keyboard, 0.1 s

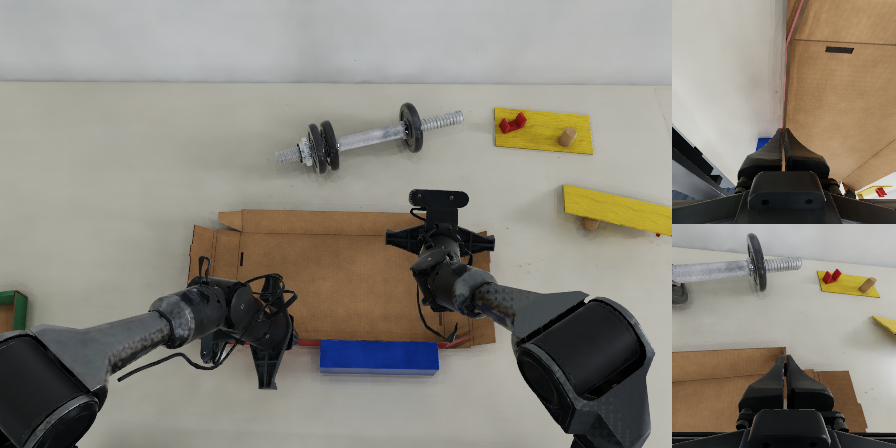R 183 854 393, 17 72 67, 98 -13 -12, 2. L -62 869 204, 32 95 2, 1 -2 100, 3. Camera 909, 1 91 42, 100 -1 0

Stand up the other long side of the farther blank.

R> x2 L> x3
